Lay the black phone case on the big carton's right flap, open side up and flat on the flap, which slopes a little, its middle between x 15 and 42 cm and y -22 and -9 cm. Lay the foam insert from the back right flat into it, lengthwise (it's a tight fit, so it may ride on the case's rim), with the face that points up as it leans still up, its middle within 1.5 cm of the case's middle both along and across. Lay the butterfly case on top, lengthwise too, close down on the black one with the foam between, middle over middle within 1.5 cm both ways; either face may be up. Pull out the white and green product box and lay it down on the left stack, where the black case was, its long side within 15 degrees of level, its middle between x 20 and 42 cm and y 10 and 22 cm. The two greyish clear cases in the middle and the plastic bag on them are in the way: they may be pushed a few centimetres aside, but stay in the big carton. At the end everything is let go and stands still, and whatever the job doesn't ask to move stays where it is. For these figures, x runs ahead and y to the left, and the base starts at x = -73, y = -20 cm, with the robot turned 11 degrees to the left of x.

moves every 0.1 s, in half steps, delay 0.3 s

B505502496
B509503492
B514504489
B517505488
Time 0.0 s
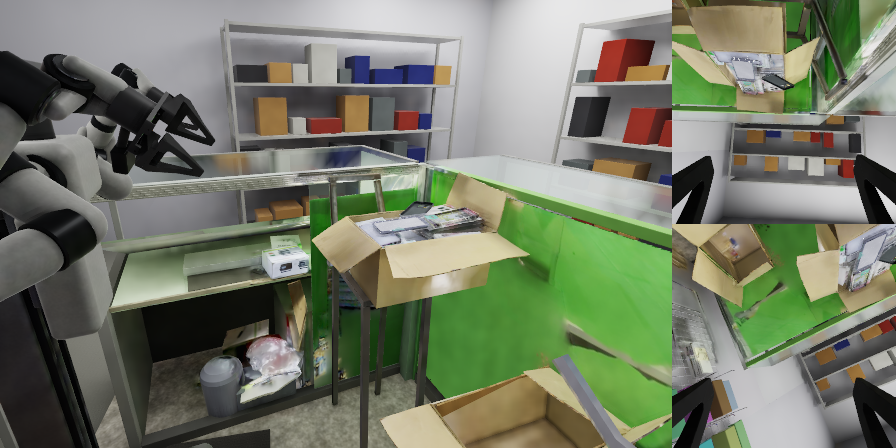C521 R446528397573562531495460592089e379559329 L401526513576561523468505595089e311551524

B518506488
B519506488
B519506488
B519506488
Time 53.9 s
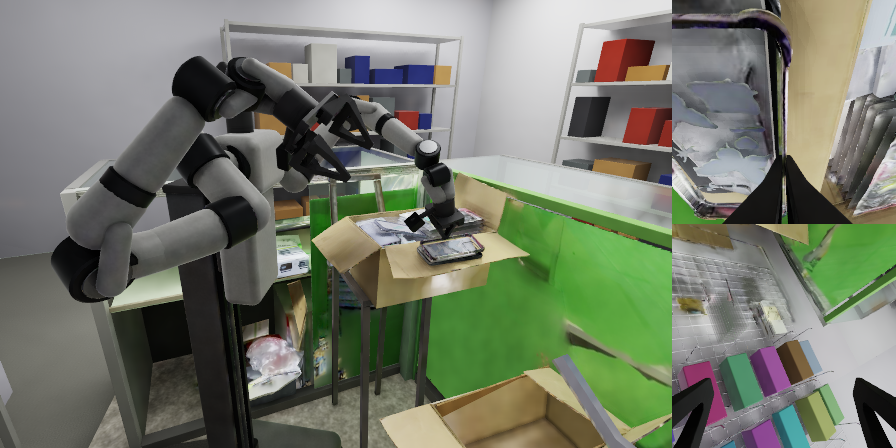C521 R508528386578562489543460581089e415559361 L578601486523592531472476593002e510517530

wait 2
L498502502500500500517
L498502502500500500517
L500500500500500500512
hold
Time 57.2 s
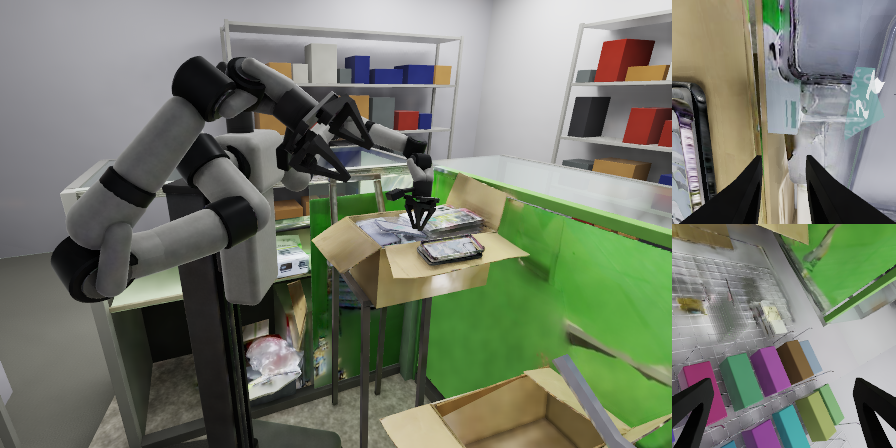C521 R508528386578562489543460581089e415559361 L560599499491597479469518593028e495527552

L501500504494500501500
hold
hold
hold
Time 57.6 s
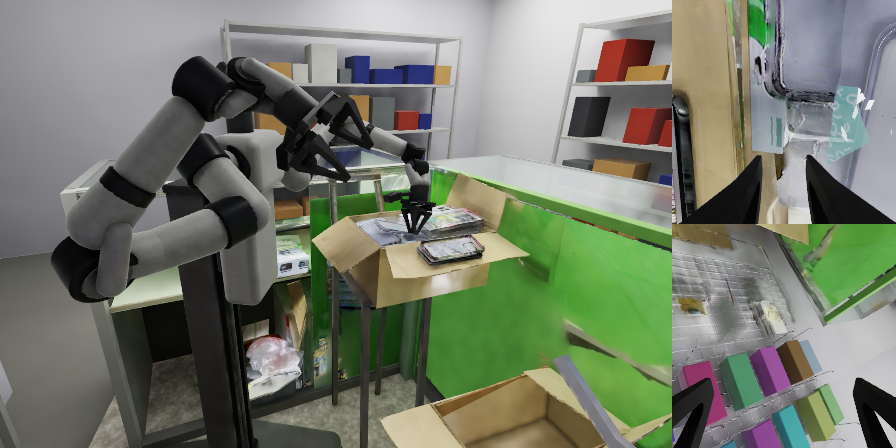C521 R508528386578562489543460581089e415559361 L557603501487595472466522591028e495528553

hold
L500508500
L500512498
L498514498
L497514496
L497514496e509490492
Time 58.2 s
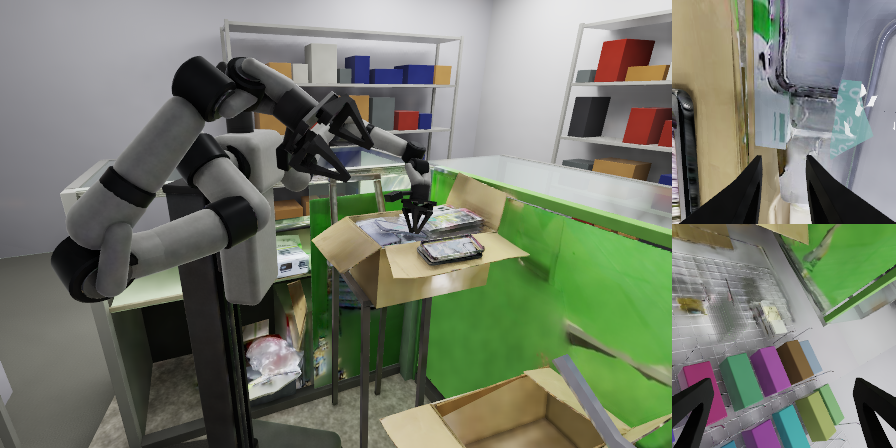C521 R508528386578562489543460581089e415559361 L558603501487595470466524591028e495528553

L497516496e510488490
L498516498
L500500500500500500500
L500500500
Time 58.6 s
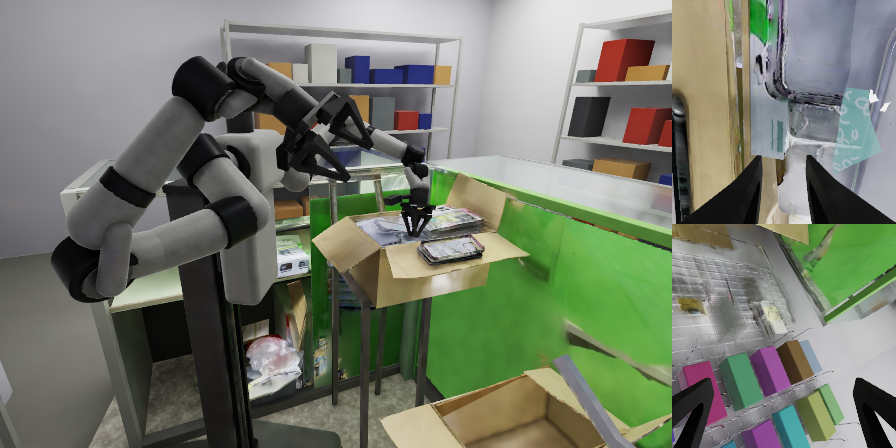C521 R508528386578562489543460581089e415559361 L557606501487594469465524590028e496528552

hold
hold
L499500504
L497502509
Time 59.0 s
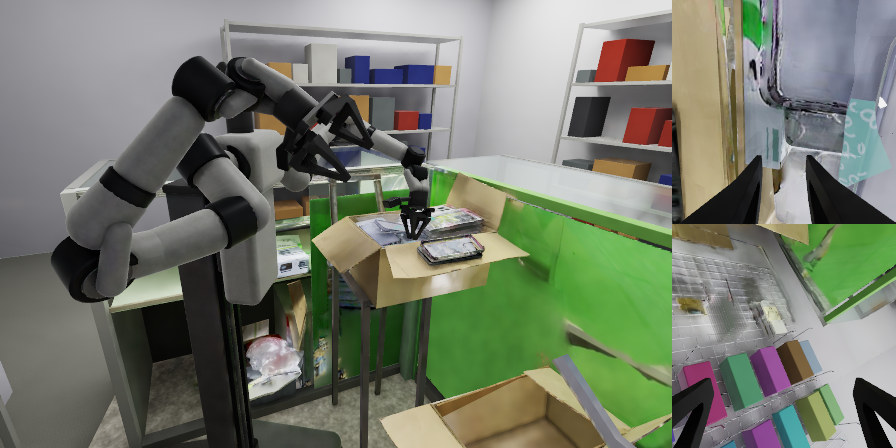C521 R508528386578562489543460581089e415559361 L557607500486594470465524591028e496528552

L497498509
L497494509
L499488504
L500486498e501480496
L501490494e506480491
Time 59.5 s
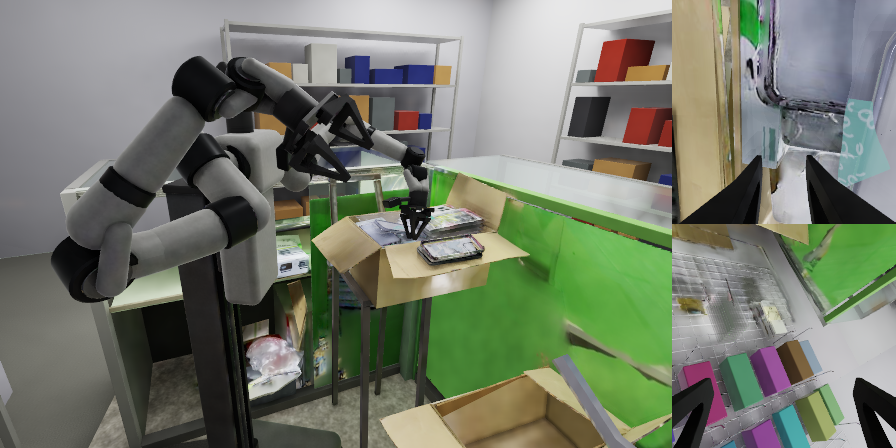C521 R508528386578562489543460581089e415559361 L557607501486594469464524590028e496528552

L502492487
L502494487
L501498494
L499498496
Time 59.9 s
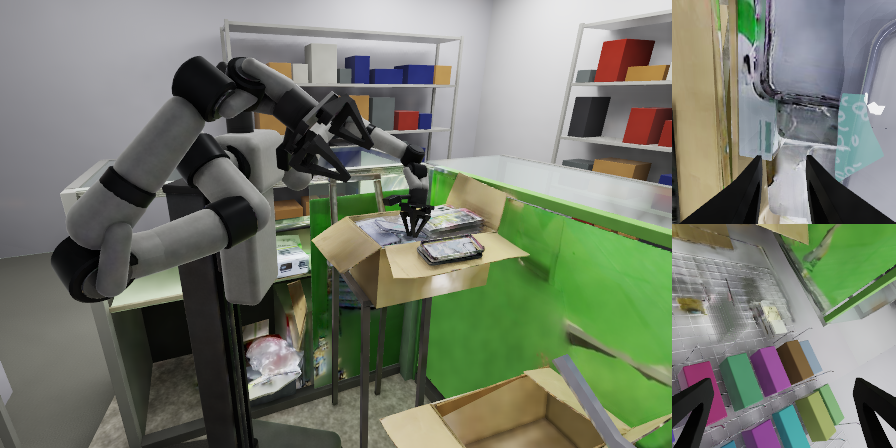C521 R508528386578562489543460581089e415559361 L557606502486594470464523590028e496526552

hold
hold
L499498496
L499498496
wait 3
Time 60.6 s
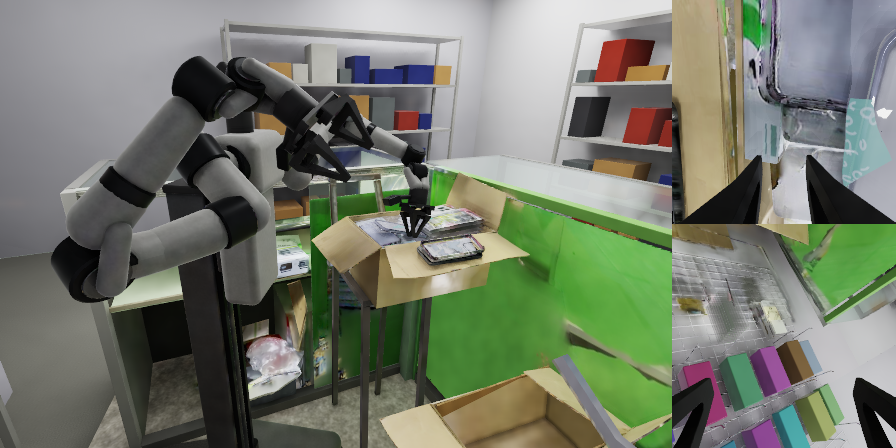C521 R508528386578562489543460581089e415559361 L557606501486594470465523591028e497525551

L505502495
L507506493500502498500
L505508495
L502514502
L501518504
L503516504
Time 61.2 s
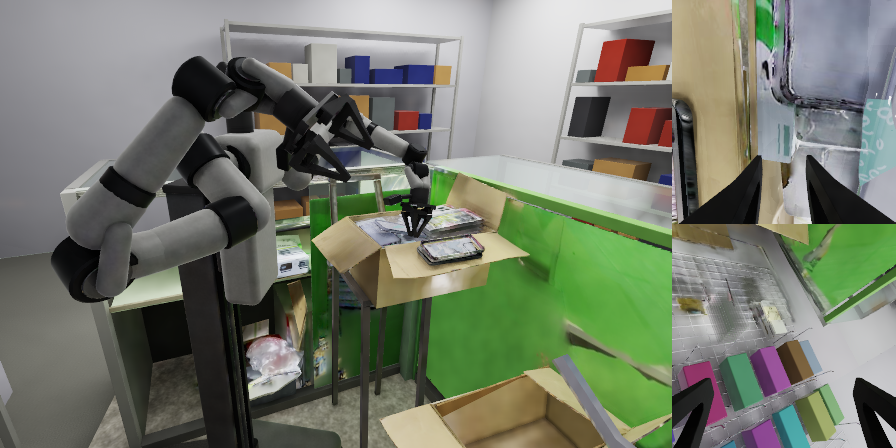C521 R508528386578562489543460581089e415559361 L557605499487594469466525591028e497525551

L503516504e508494490
L503516506e508494490
L499518508
L501514506
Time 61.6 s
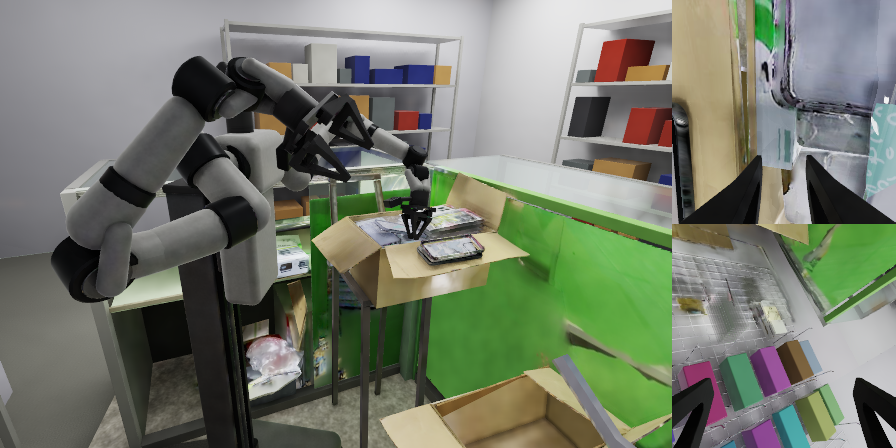C521 R508528386578562489543460581089e415559361 L558607498487594469466525591028e498525550

L501516506
L501516506
L501518506
L501518506e508494490
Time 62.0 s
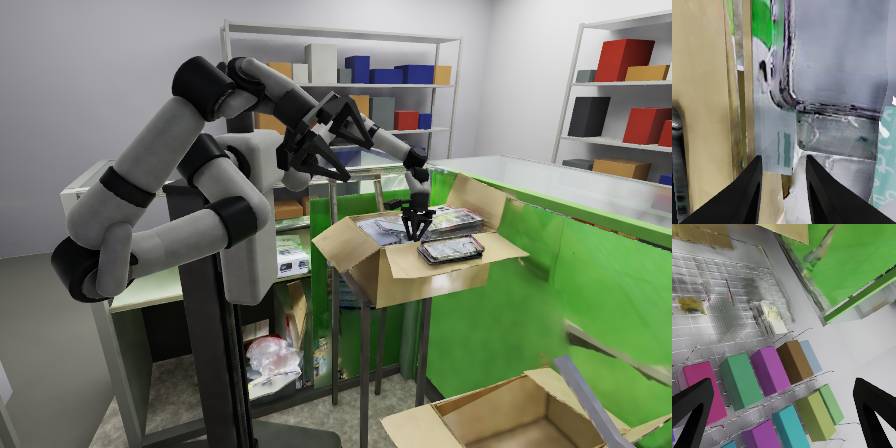C521 R508528386578562489543460581089e415559361 L558609498487594469467525591028e499525549

L501520508e510492488
L500520510
L500500500500500500500
L500500500
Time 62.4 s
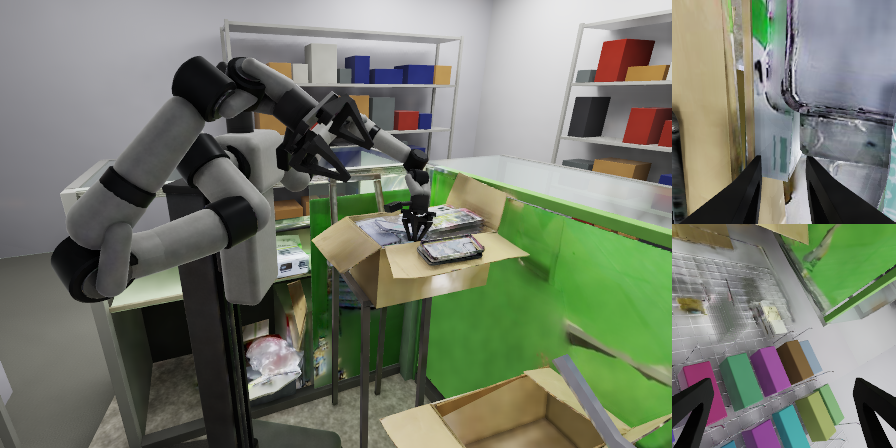C521 R508528386578562489543460581089e415559361 L558610498487594468467526591028e500525548

hold
L501506504
L497506509
L496506513
L497502515
L496500513
L497496509
L497494505
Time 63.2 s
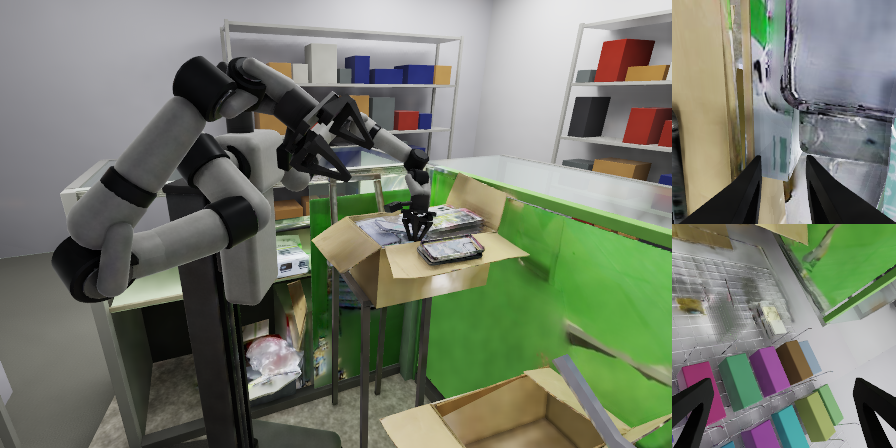C521 R508528386578562489543460581089e416559361 L558610498488594468467526591028e500524548

L498498500
L499500494
Le506490491
L496504503e505492493
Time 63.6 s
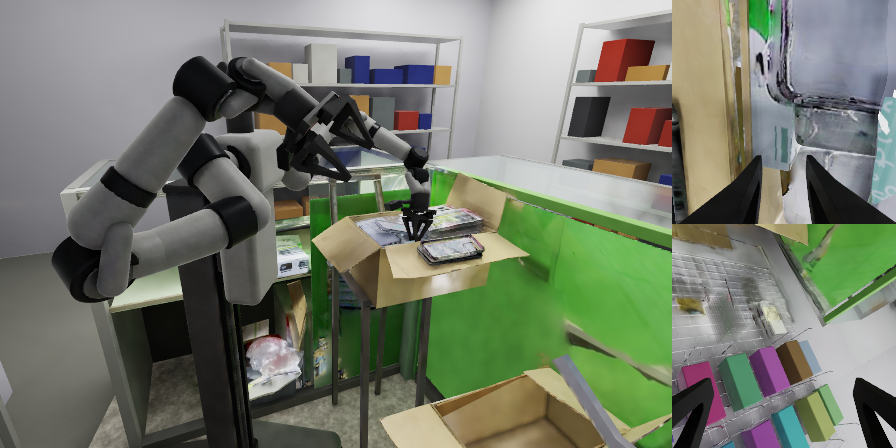C521 R508528386578562489543460581089e416559361 L558609499488594468467526591028e500523548

L499504504
L499504504
L499504504
L499504504
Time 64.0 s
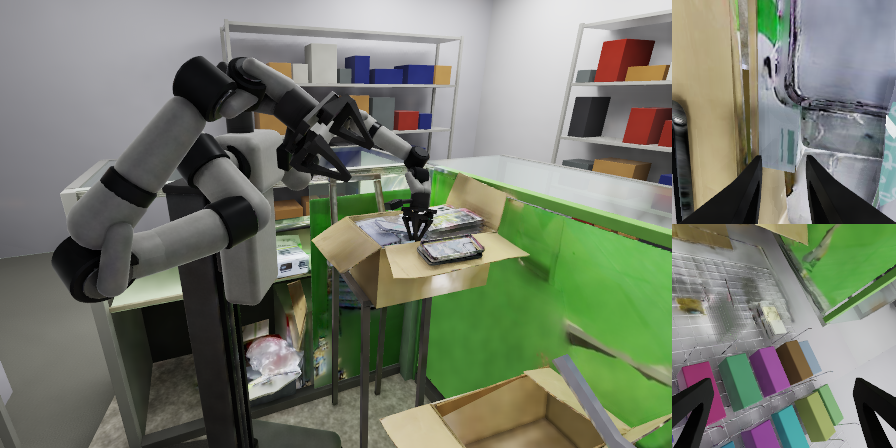C521 R508528386578562489543460581089e416559361 L558608498487594468466526590028e500522547

L499504504
L499504504
L499504504
L499504504
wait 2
L500504502
L500508502504500501500
L498514502
L498516502
L498516502504500501500
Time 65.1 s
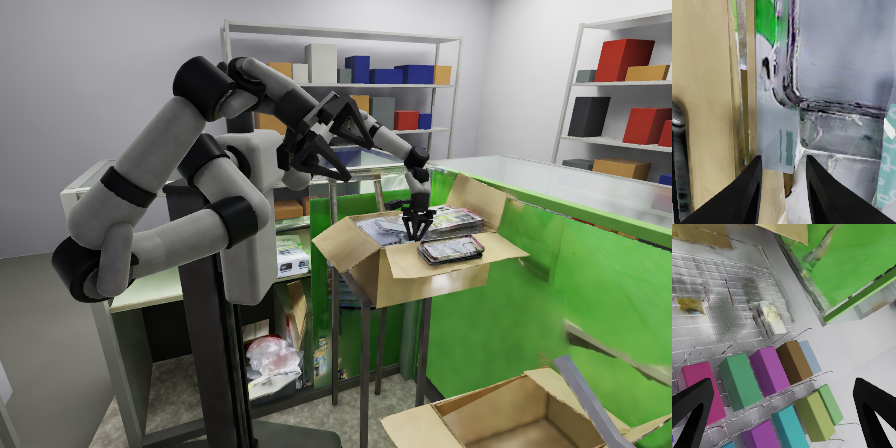C521 R508528386578562489543460581089e416559361 L558609498487594468466526591028e500522547

L498518502
L496516503
L497516505507502503500
L499518504513502504500e518488476
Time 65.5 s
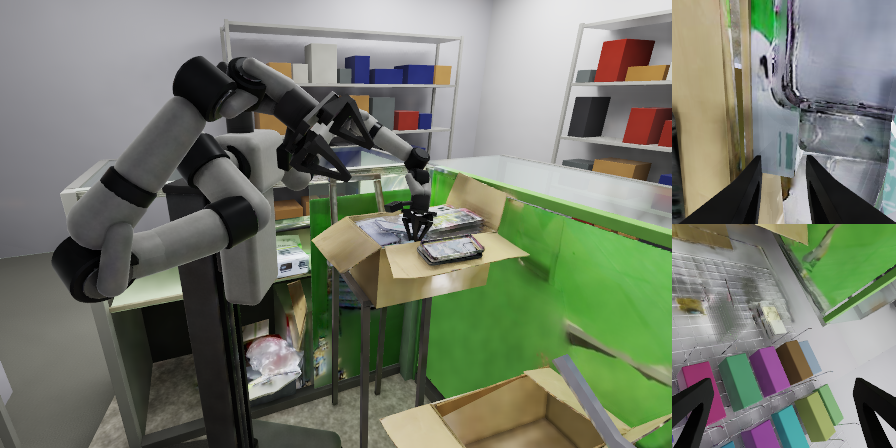C521 R508528386578562489543460581089e416559361 L558610498487595471466524591028e501521546

L499518504515502503500e519486472
L499514504513502504500
L499512504511502504500
L499508504507500503500
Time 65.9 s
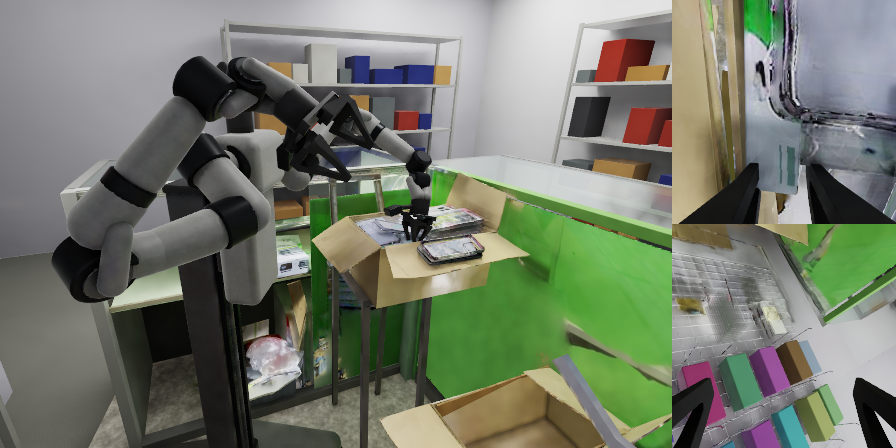C521 R508528386578562489543460581089e416559361 L557613498484596476468518593028e503521543

L500504502
L502502502
L500502502
L501502504
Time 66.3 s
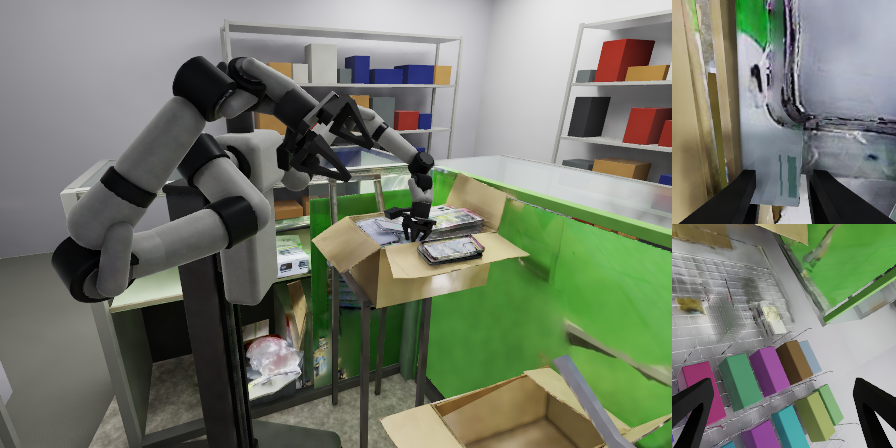C521 R508528386578562489543460581089e416559361 L557615498483597481469512594028e505519540

L501502504
L501504504
L501502504
L501502504
L501502504
L501502504
L501502504
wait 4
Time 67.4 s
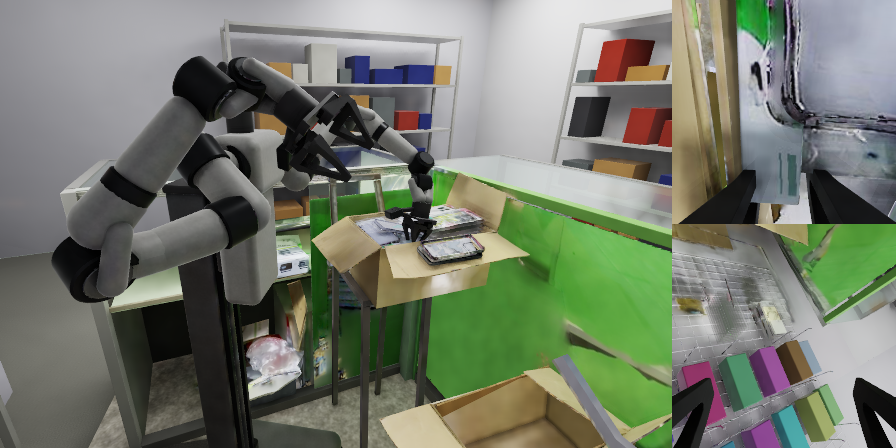C521 R508528386578562489543460581089e416559361 L557615499483597482468512594028e505519540

L498502500500500500491
L498502500500500500491
L498502500500500500484
L500502500500500500487
L500502498500500500490
L500502498500500500491
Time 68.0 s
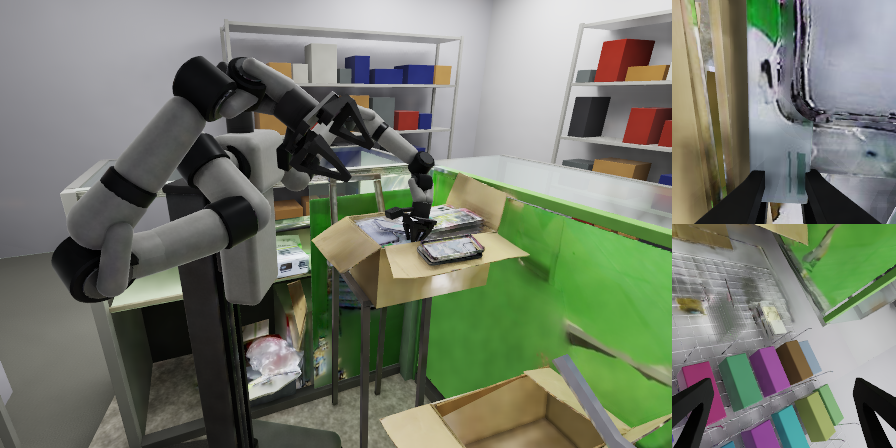C521 R508528386578562489543460581089e416559361 L557615499483597482468512594019e505519540

L498502498500500500495
L500502498500500500495
L502486498500500500495
L502472498
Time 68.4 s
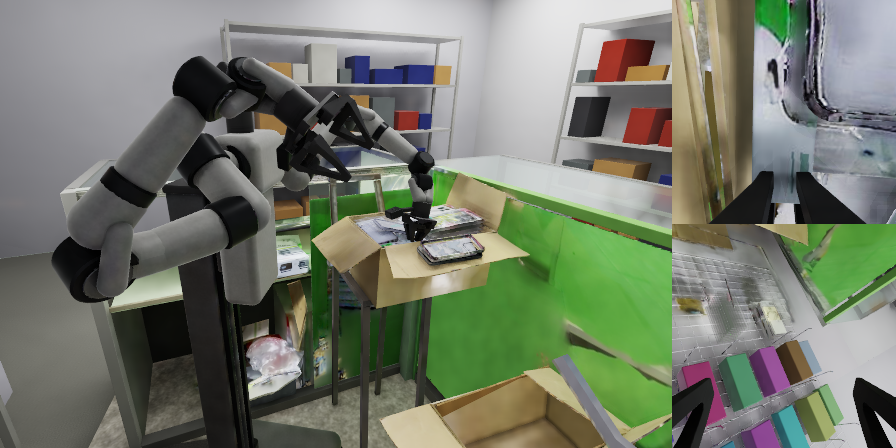C521 R508528386578562489543460581089e416559361 L557615499483597482468511594010e505519540

L503450495
L511426492
L510410490
L507404495
L504390497e472450503
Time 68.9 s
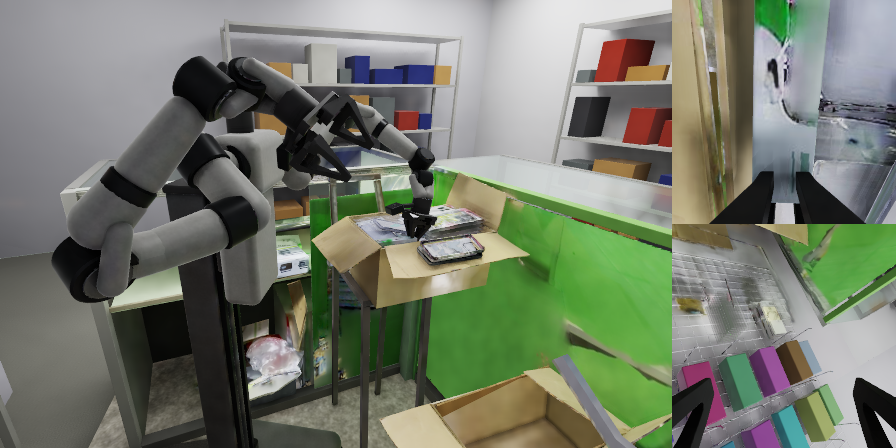C521 R508528386578562489543460581089e416559361 L557610500481597483467510594010e504516540

L506378497e468448502
L506372497497502496491
L506372497
L508374501499502494491
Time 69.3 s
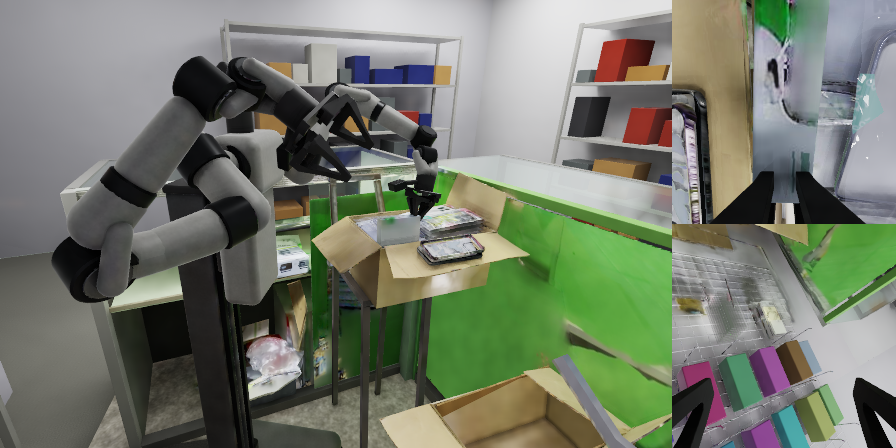C521 R508528386578562489543460581089e416559361 L558591500481597484467509594010e501507539

L508378499499502494491
L506402509497498492491
L505422519496494491491e472480511
L504454532488486488491e459500542
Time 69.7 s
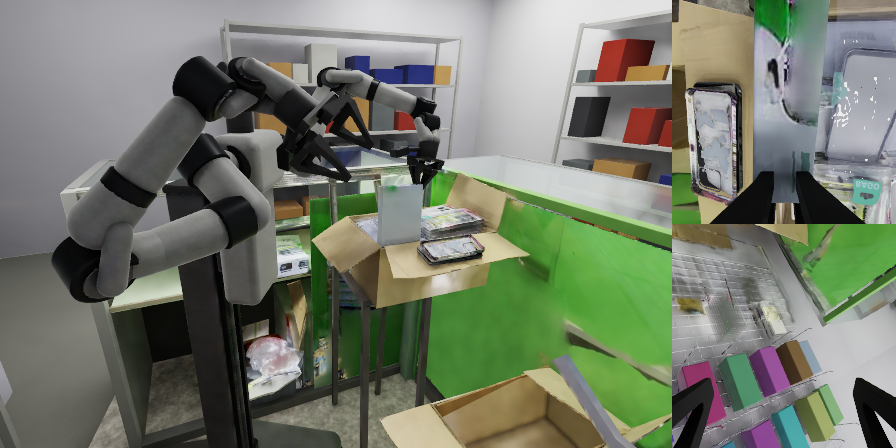C521 R508528386578562489543460581089e416559361 L558568500481596481467512594010e495497537

L507474537478476481491
L504490544476472480491
L503490540474476478491
L507482541473474476491
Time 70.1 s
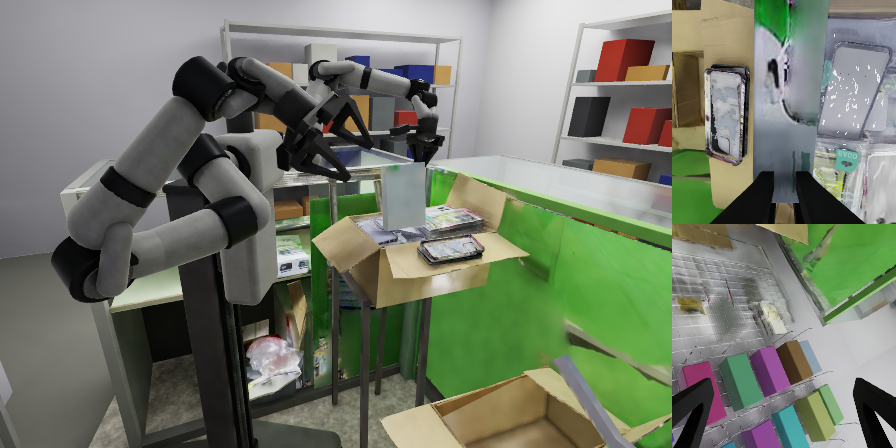C521 R508528386578562489543460581089e415559361 L560556507489596476460518590010e489493540

L507480539475474476491
L508480535477476476491
L511480537477476476491
L509486541478476478491
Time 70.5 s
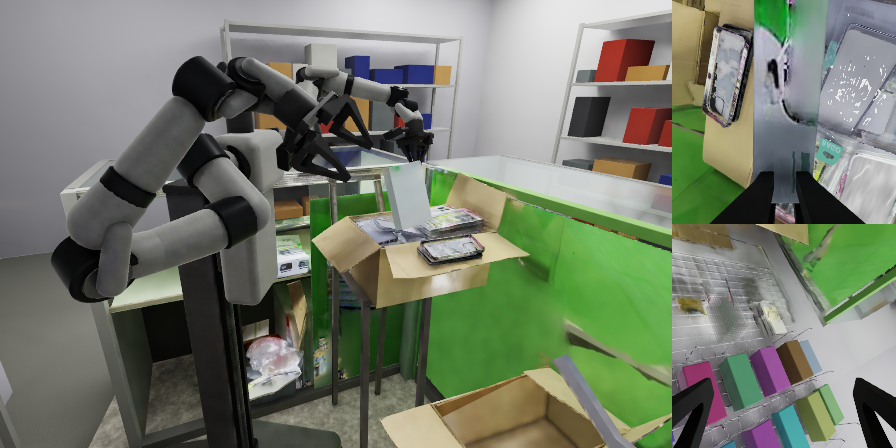C521 R508528386578562489543460581089e415559361 L560558519507592460445536575010e478495550

L510490543478474478491
L512490547483472475491
L514492554488470476491
L513496552492468477491
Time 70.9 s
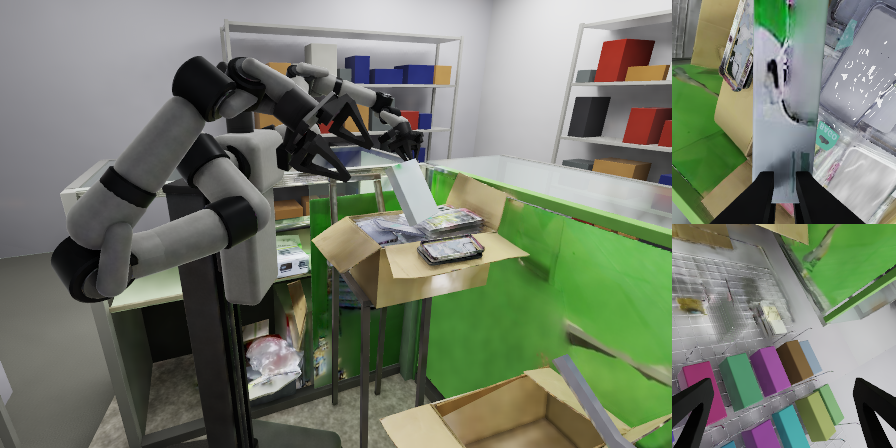C521 R508528386578562489543460581089e415559361 L560559528526582449438555556010e470494552

L512498555494468477491
L510502553494468477491
L510506553494468479491
L510508553494468479491
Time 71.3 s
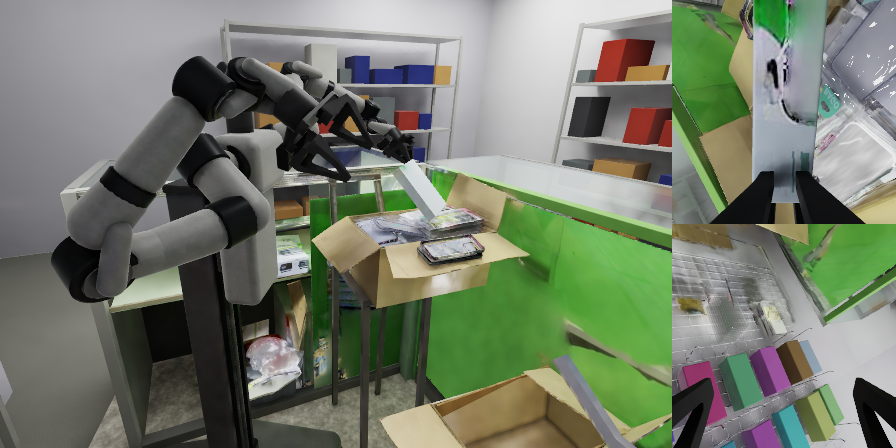C521 R508528386578562489543460581089e415559361 L562561541550572452436568535010e465492551

L509508551494468479491
L509510551494468479491
L511510551494468479491
L512512553494466479491
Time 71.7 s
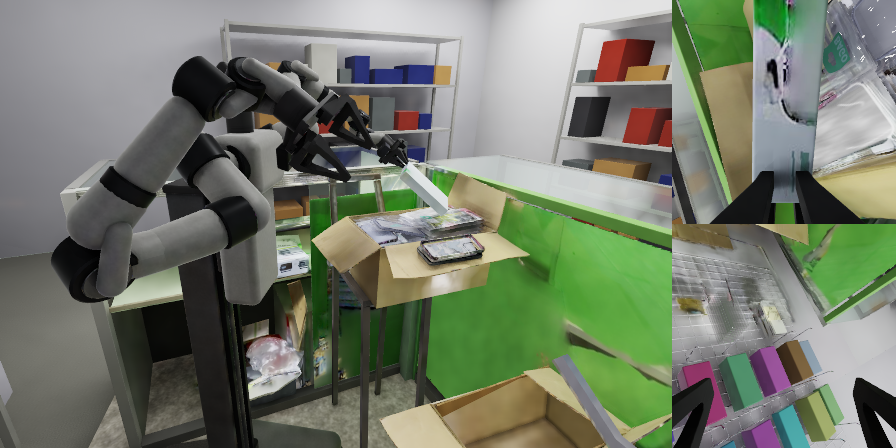C521 R508528386578562489543460581089e415559361 L563565552567564462438576518010e463492551

L511516551494468479491
L508524543492470479491e496534523
L509524541490470479491e496538525
L516500520495482485491
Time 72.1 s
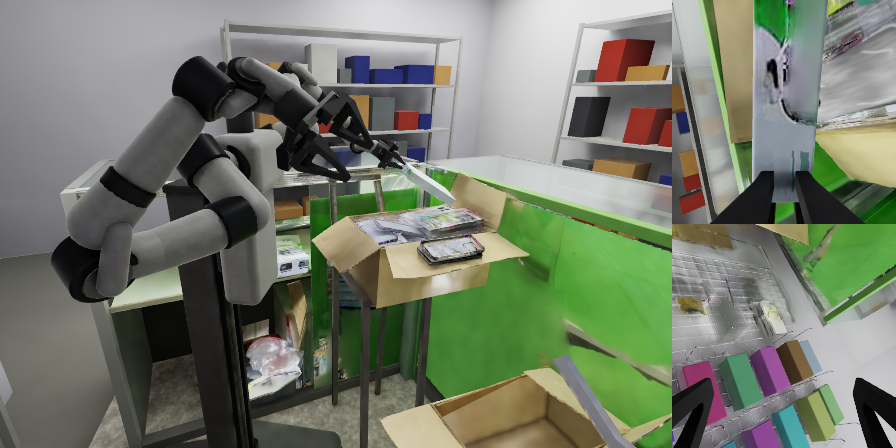C521 R508528386578562489543460581089e415559361 L565568567584551483448585500010e462493552

L521492504499494486491
L514502508500498490491
L510510510501498494491
L506516501e498524513
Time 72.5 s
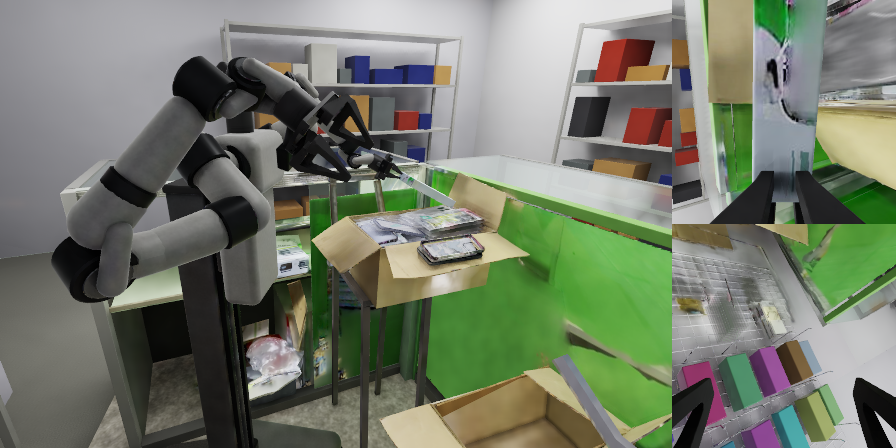C521 R508528386578562489543460581089e416559361 L564577574589546495454588487010e463499555

L505514495
L513500494501502494491
L519490493501502492491
L512492498501500492491
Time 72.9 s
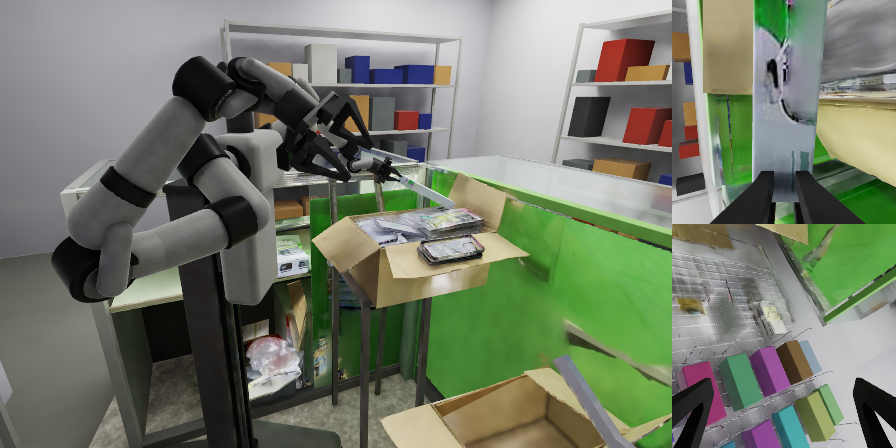C521 R508528386578562489543460581089e416559361 L564582577590544498456589486010e464503557

L509494496501502494491
L515490493501504494491
L511498494
L509498494
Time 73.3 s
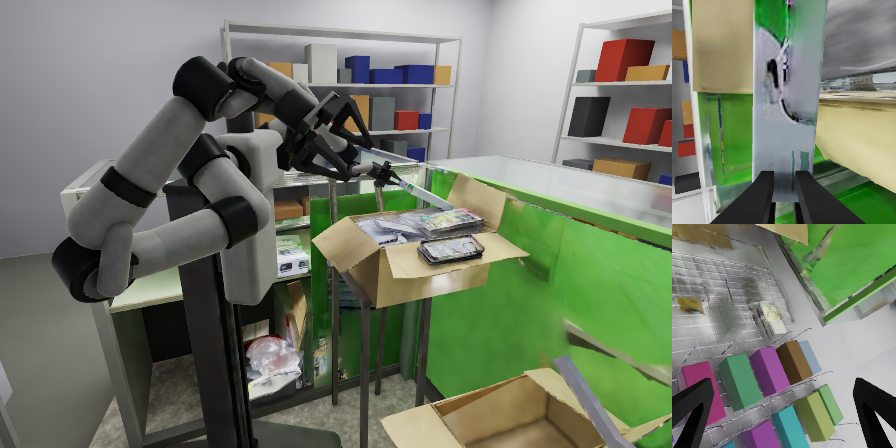C521 R508528386578562489543460581089e416559361 L564584577590543498457589485010e464506558

L509496492
L509492492
L507492493
L507492493
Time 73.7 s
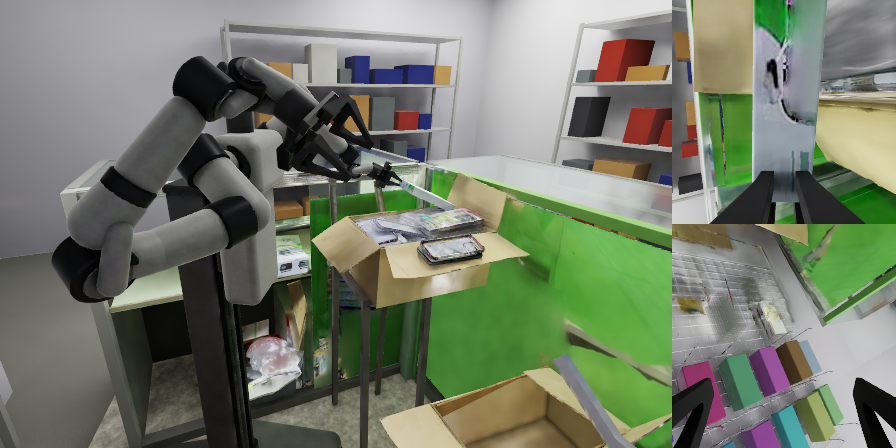C521 R508528386578562489543460581089e416559361 L565585577591542498458590486010e464507559

L507492493
L507492493
L507492493
L507494493
L507494495
L507494493
L505492493
L505492493
L505494495
L506492497
L505492495
L505494495
L505494495
L505494495
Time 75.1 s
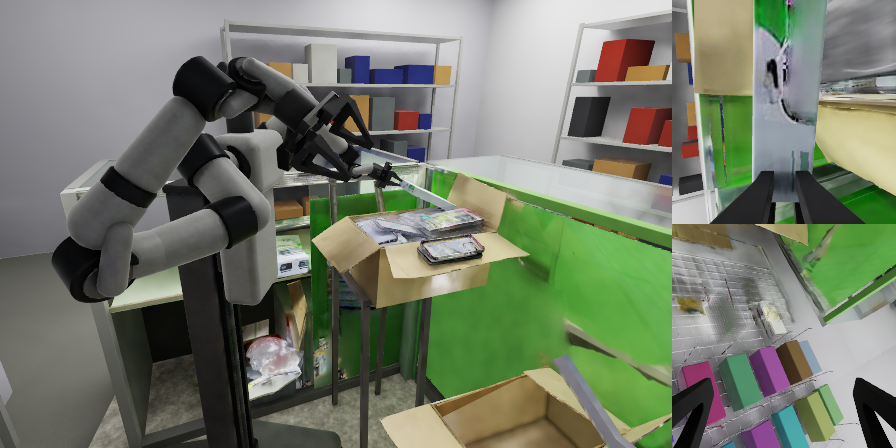C521 R508528386578562489543460581089e416559361 L565585577591542497458590486010e464508559

L505492495
L505492495
L505494495
L505494495
L505492495
L505494495
L505494495
L505494495500500498540
L505494495500500498540
L505492495500500498540
L506492497500502498531
L504494497502502498518
L503494495500500498507
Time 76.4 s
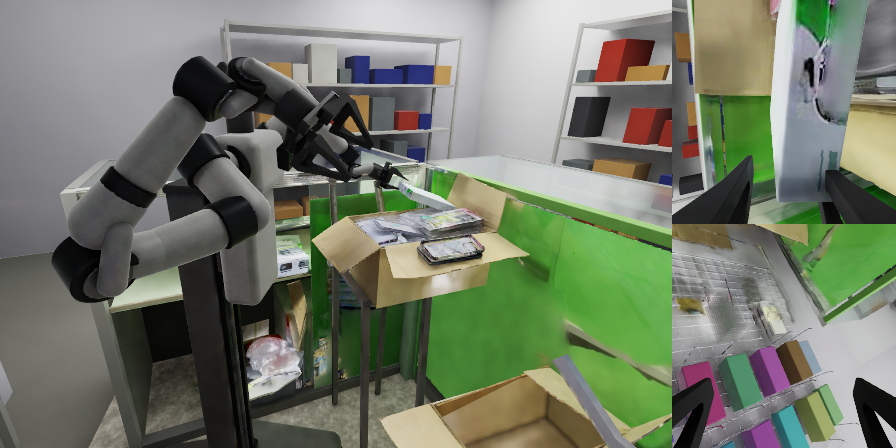C521 R508528386578562489543460581089e416559361 L565584577591542498459590486045e464508559

L506492497
L506490499
L506492499
L504502497500500500500
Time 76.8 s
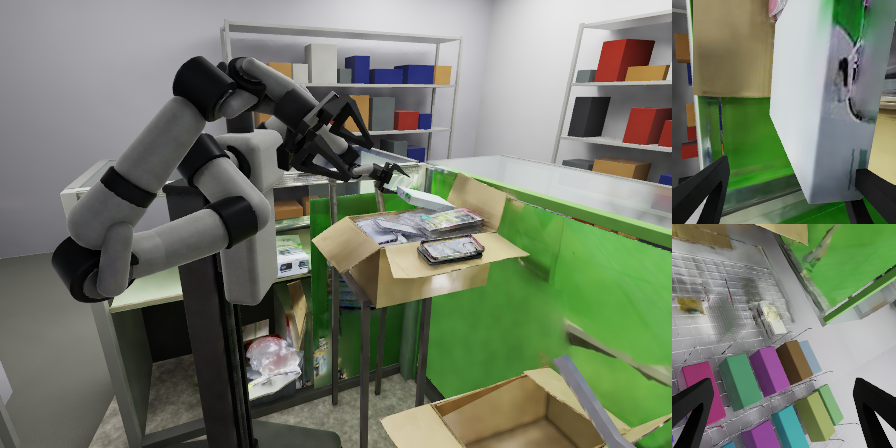C521 R508528386578562489543460581089e416559361 L565585576591542497458590486069e463508559

L502510498501500504500
L499520496499500506500
L497524496497500507500
L498526498497500507500
L496528499497500509500
L495528497497500509500
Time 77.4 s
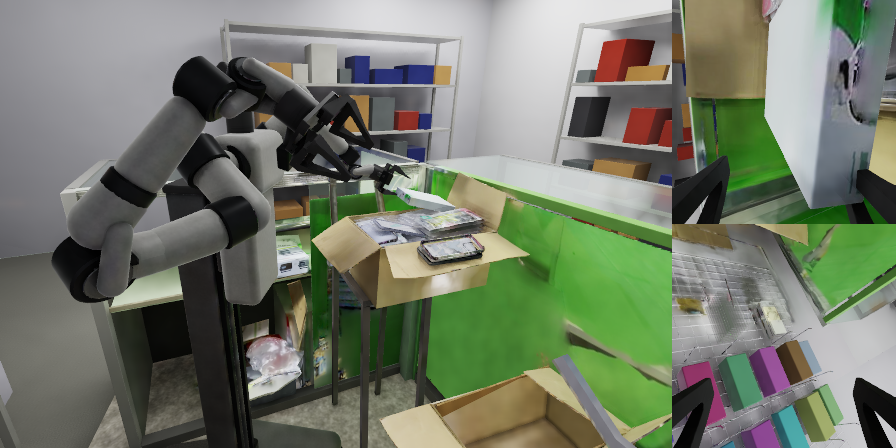C521 R508528386578562489543460581089e416559361 L565587576590544497456589486069e464508559

L495528497497500509500
L491524497497500507500
L489518498499500506500
L481510495
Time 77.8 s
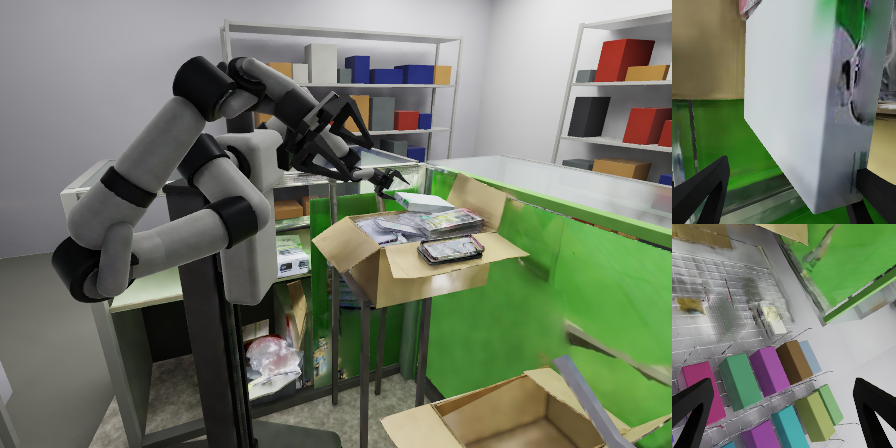C521 R508528386578562489543460581089e416559361 L564591576587549497452586485069e465510559

L472502493
L472494489
L477484496
L479466496
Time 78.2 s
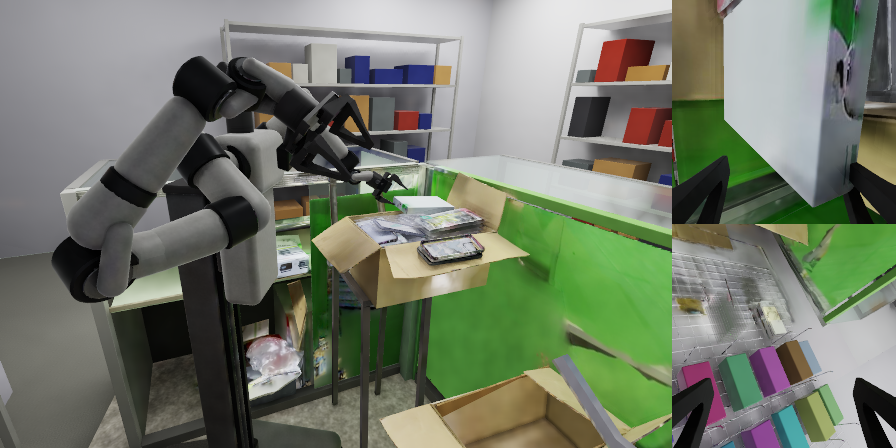C521 R508528386578562489543460581089e416559361 L561596574585553496447583484069e465510559

L481448493
L483428497
L483422497
L485432497
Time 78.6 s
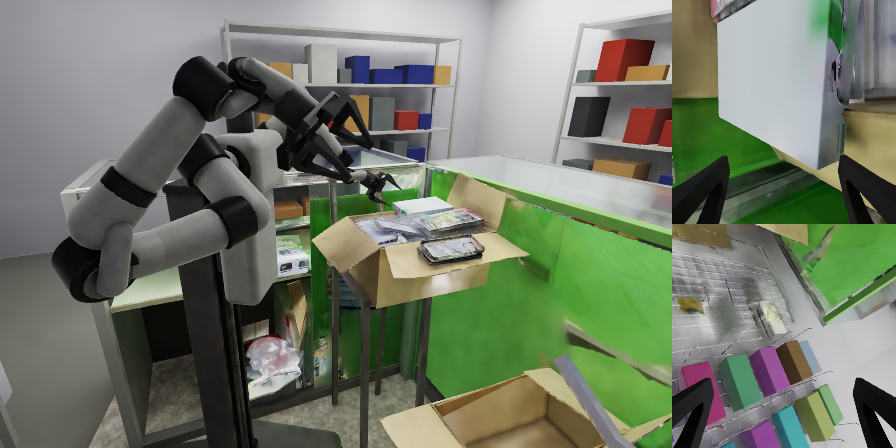C521 R508528386578562489543460581089e416559361 L556596573584554496446583483069e462507558

L489444496
L493462495
L499472492e471498497
L501484494e480504502
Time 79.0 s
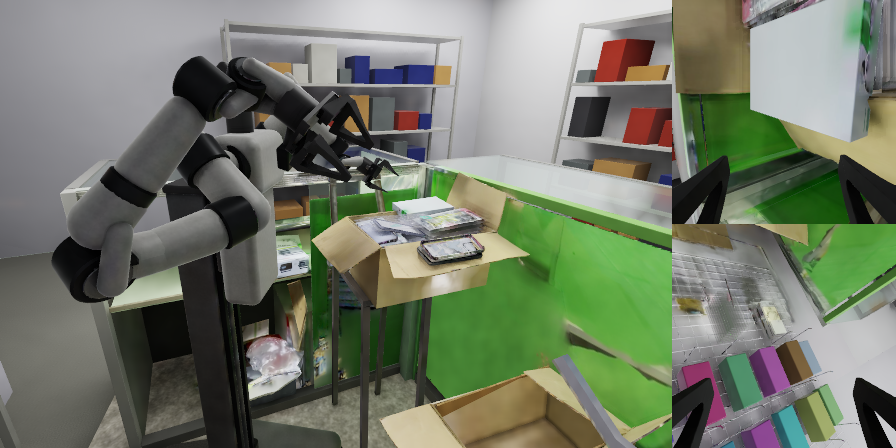C521 R508528386578562489543460581089e416559361 L552581573584554496446583484069e453499555

L506486497
L510490498
L506494499
L506494499
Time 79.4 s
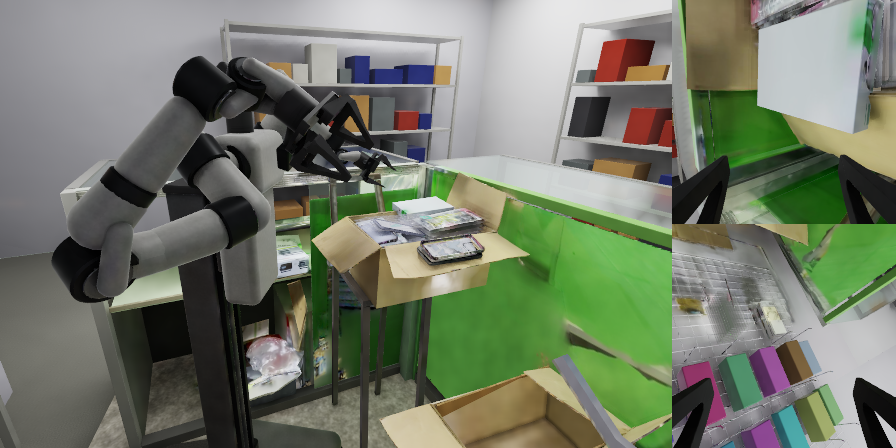C521 R508528386578562489543460581089e416559361 L550578573584554496447583483069e448497554

L506494499
L506494499
L506494499
L504494499
L502496500
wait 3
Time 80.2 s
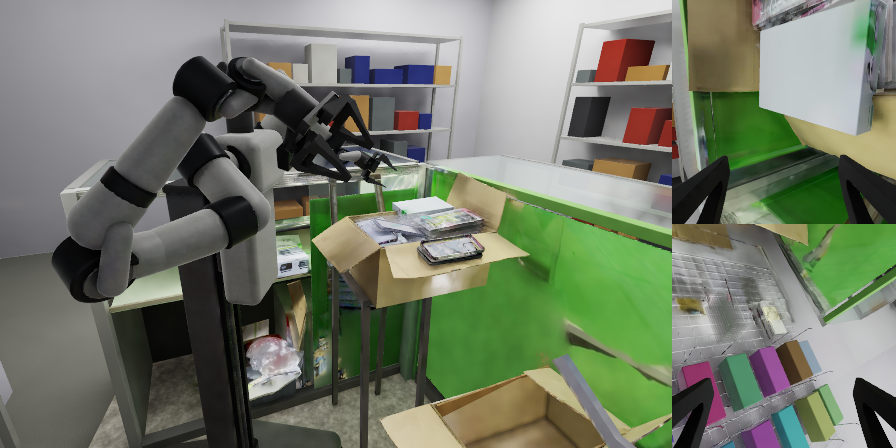C521 R508528386578562489543460581089e416559361 L550577573584553496447583484069e448498554

hold
hold
hold
hold
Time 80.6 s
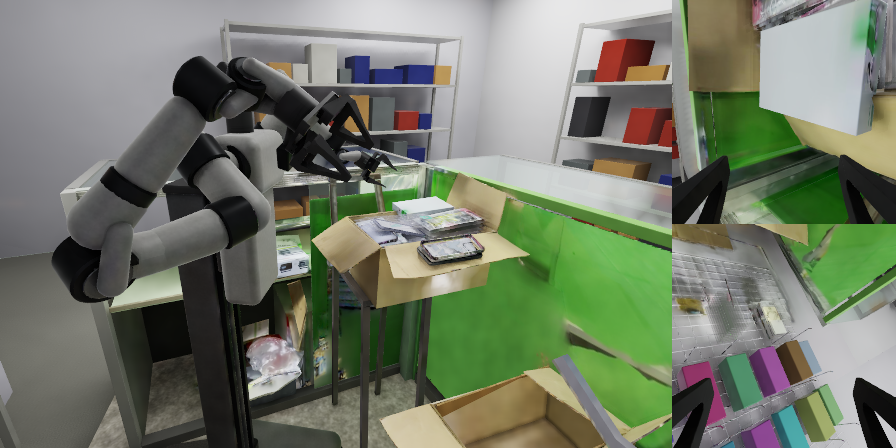C521 R508528386578562489543460581089e416559361 L550577573585553496447583484069e448497554

hold
hold
hold
hold
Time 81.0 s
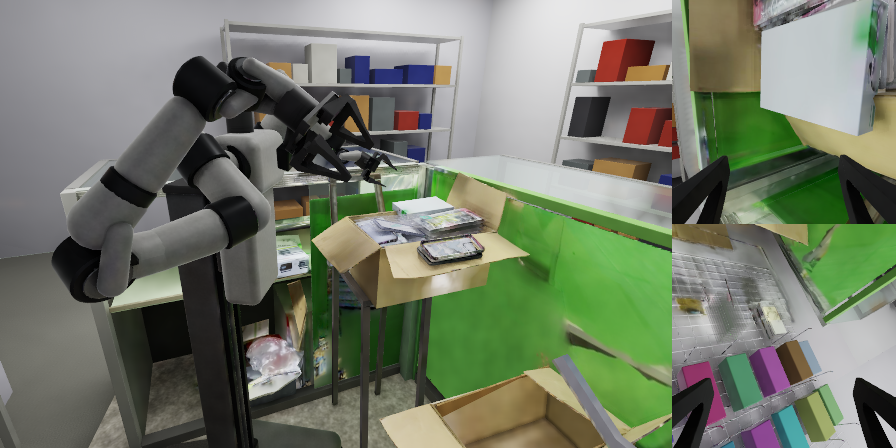C521 R508528386578562489543460581089e416559361 L551577573585553496447583484069e448497554

hold
hold
hold
hold
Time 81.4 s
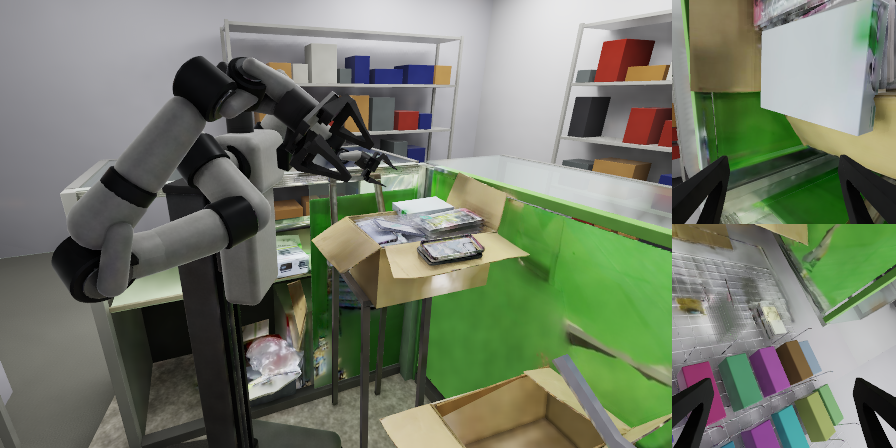C521 R508528386578562489543460581089e416559361 L551577573585553496447583484069e448497554

done
